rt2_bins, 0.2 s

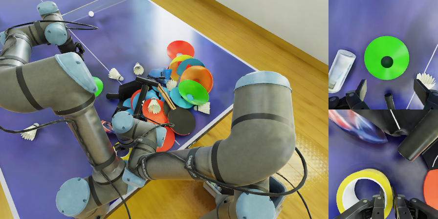R 259 178 31, 12 7 -99, 49 -87 0, 15. L 636 507 184, -1 -1 -100, 90 -43 -1, 88. Camera -102 -10 922, 55 4 -83, 7 -100 0

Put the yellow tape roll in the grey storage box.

0 126 125 144 128 128 128 255 128 128 128 128 128 128 0
